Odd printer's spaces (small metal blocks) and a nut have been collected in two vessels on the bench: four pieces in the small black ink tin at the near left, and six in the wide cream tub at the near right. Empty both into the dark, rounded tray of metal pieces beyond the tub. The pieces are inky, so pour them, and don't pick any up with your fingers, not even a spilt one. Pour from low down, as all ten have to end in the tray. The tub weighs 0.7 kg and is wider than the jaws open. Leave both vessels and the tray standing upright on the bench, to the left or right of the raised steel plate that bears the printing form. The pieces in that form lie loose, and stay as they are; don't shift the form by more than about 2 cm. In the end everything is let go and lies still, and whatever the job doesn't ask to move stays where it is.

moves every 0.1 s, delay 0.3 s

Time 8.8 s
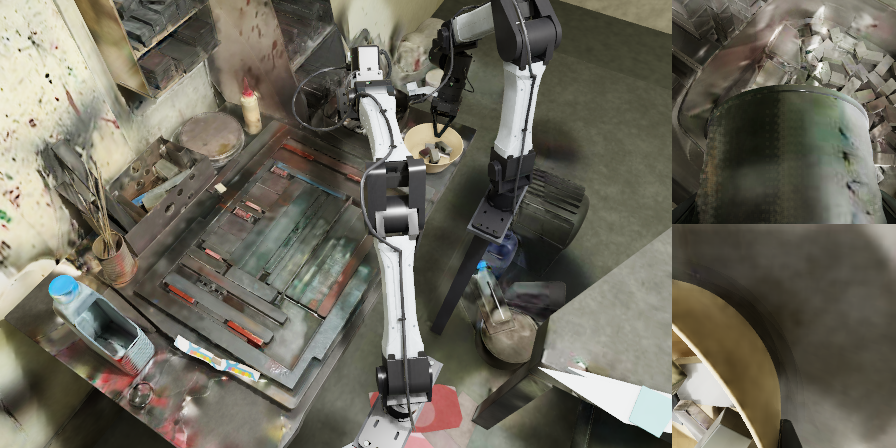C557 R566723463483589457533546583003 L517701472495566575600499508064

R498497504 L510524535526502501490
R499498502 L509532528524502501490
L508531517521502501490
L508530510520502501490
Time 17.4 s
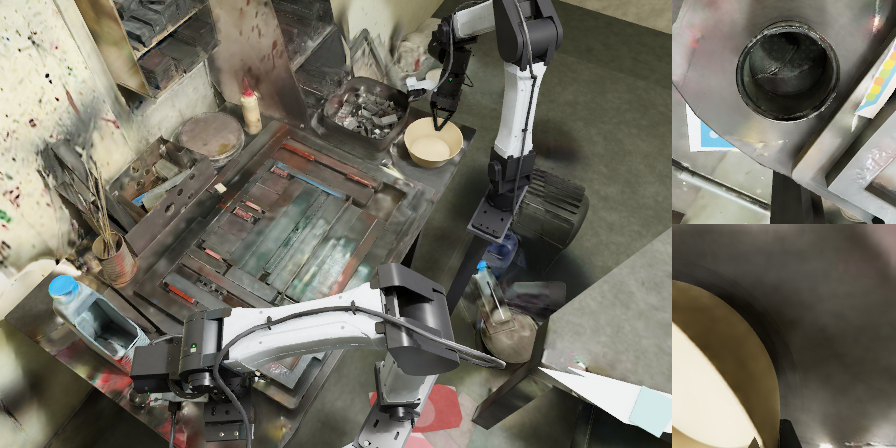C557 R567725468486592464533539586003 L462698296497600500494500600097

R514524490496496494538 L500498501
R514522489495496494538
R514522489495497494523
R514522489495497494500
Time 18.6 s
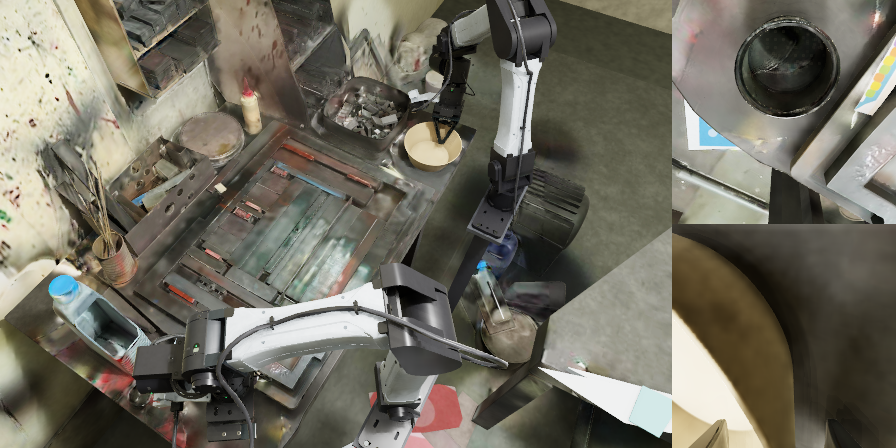C557 R571727465492589455533545583040 L463698296497600500493499600097

R488468514505502508500
R490479510506502506500
R494486508505501504500
R496488507505501503500
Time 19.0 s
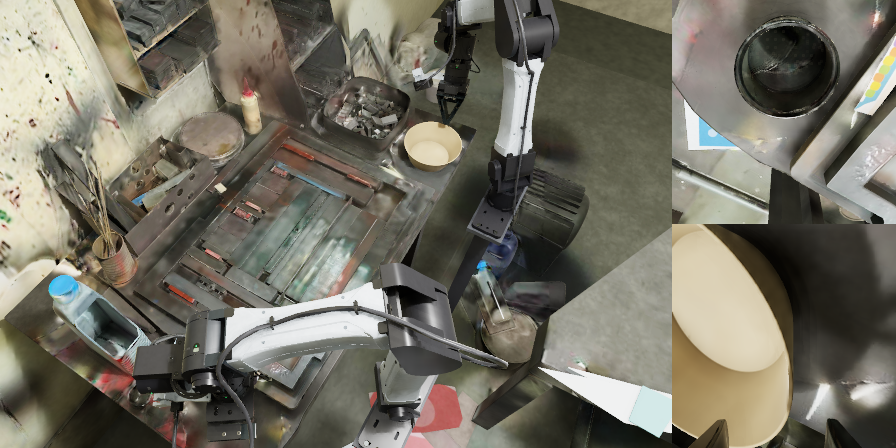C557 R571715470489589455533546583040 L463698296497600500493499600097

R496488507505501503500
R496488507505501503500
R497490506504500502500
R498493504
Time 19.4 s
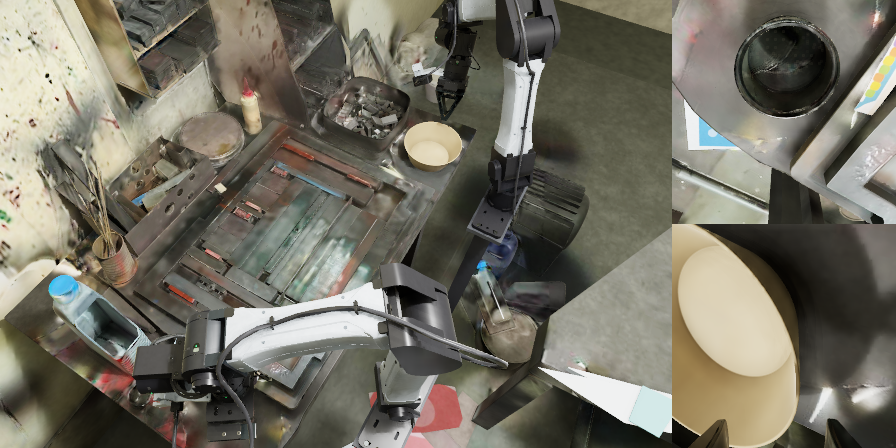C557 R570715471487589456533546583040 L463698296497600500493499600097

R499498502
hold
hold
hold
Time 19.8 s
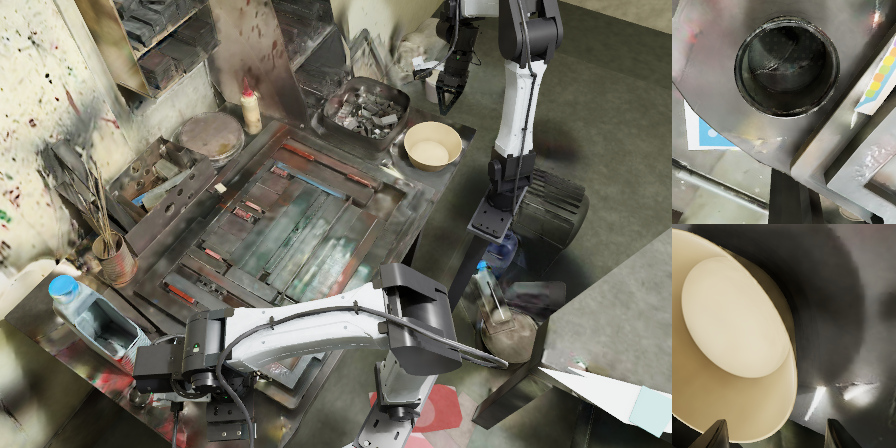C557 R569712472486590459533543584040 L463698296497600500493499600097

hold
hold
hold
hold
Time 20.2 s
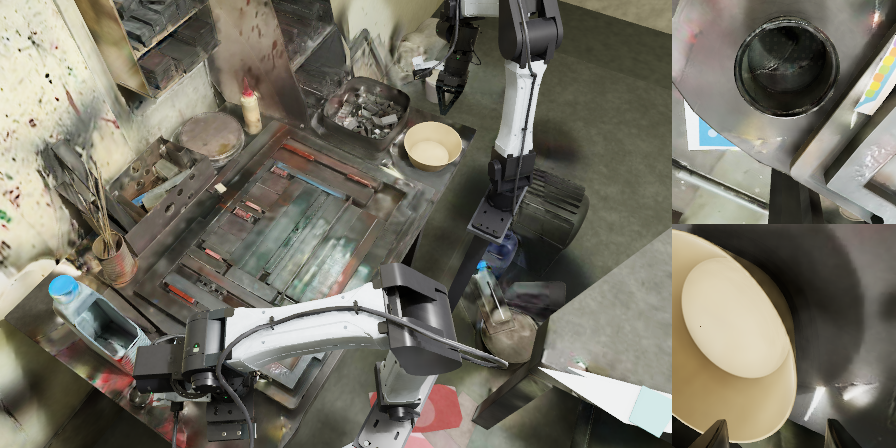C557 R569712473486590459532543584040 L463698296497600500493499600097

hold
hold
hold
hold
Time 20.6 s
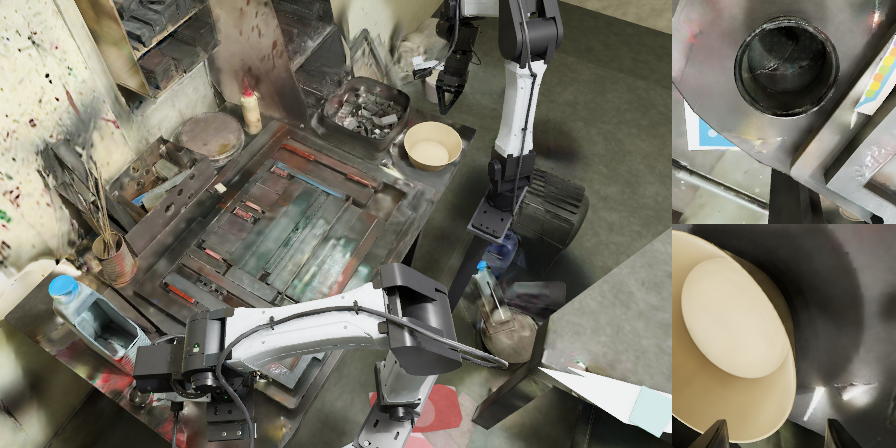C557 R569712473486590460532543584040 L463698296497600500493499600097

hold
hold
hold
hold
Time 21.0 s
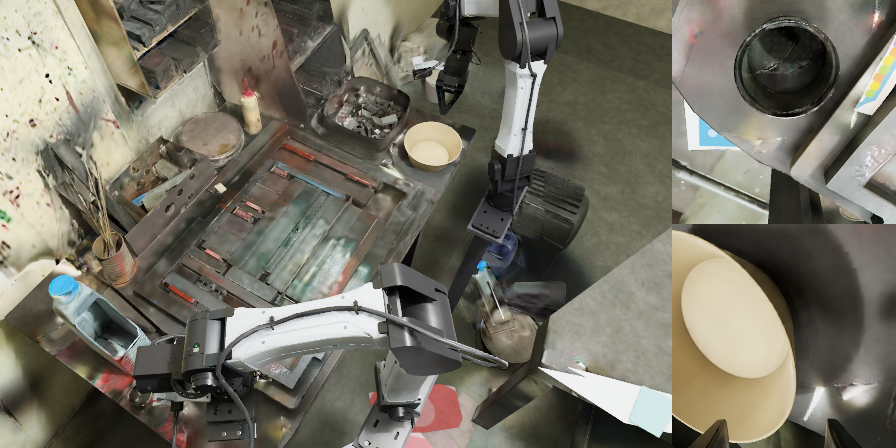C557 R569712473486590460532543584040 L463698296497600500493499600097

done
